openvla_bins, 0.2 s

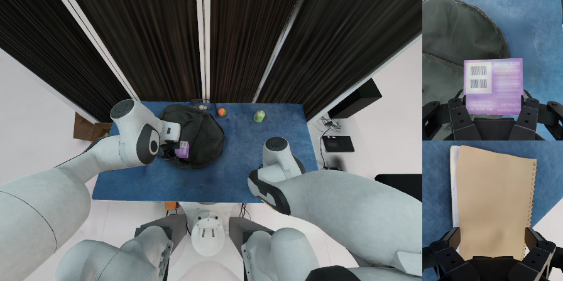R 305 200 776, 27 58 77, 74 38 -55, 85. L -150 38 700, 24 37 90, -7 93 -36, 58. Camera 848, 1 -36 -93

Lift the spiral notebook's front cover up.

130 126 120 118 139 124 255 128 128 128 128 128 128 55
